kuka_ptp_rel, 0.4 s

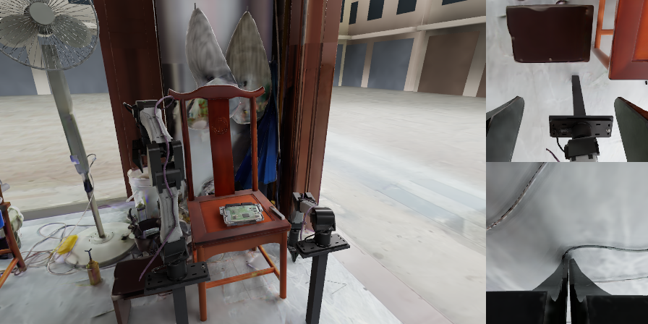R joints -16 199 132 -17 -2 -13, 397 -395 13, 11 0 -99, -4 -100 0, 1. L joints 11 85 110 -88 5 9, 270 323 733, 46 -1 -89, 0 -100 1, 87. Camera -738 280 1094, 90 -28 -34, -30 -95 0

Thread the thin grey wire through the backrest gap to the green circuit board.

R: PTP_REL {A1 -1.67, A2 -6.18, A3 -14.31, A4 8.25, A5 -0.72, A6 -3.98}
R: GRIP(0.0)
